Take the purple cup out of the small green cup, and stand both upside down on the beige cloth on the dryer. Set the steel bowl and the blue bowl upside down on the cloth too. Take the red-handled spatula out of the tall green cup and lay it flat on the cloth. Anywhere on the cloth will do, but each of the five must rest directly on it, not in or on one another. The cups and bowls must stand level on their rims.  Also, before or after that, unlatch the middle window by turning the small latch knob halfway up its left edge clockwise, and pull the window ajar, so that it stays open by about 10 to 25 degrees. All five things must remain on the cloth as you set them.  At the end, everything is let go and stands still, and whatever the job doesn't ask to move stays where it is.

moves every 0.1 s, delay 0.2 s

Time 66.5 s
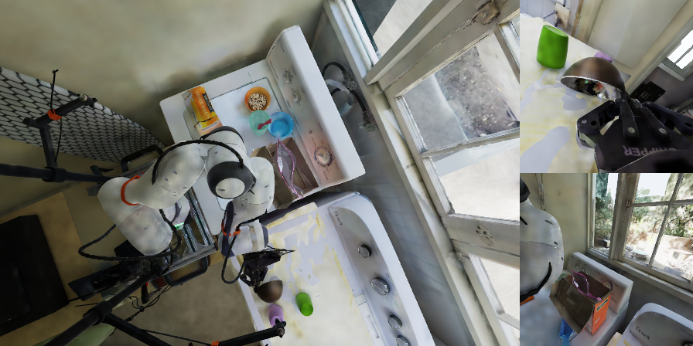C586 R498773143509525404414453479004e480661269

R502502502
R501502502
R501502502
R501501502
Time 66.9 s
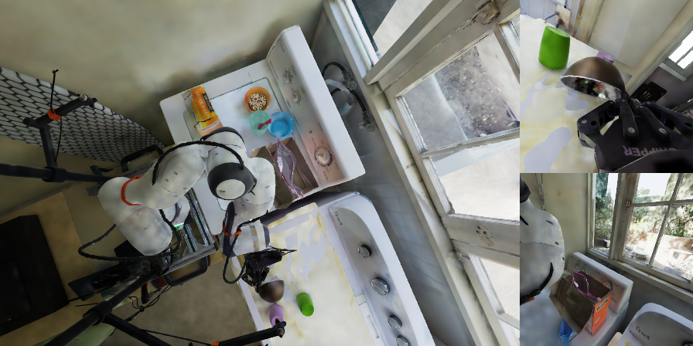C586 R499773143510525404414454479004e480661268

hold
hold
hold
hold
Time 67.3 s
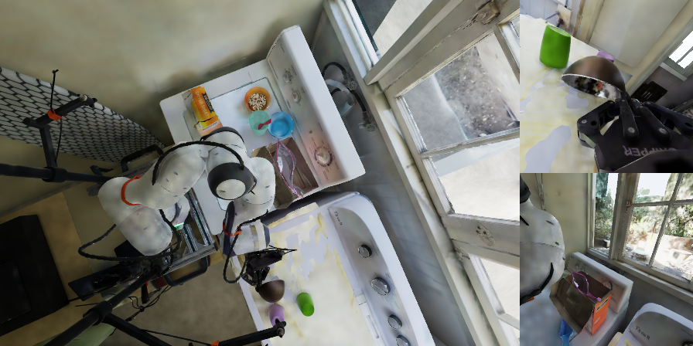C586 R499774144510526404414454479004e480661268

hold
R499499499500500501514
R499499499500500501510
R499499499500500501509
R498497498
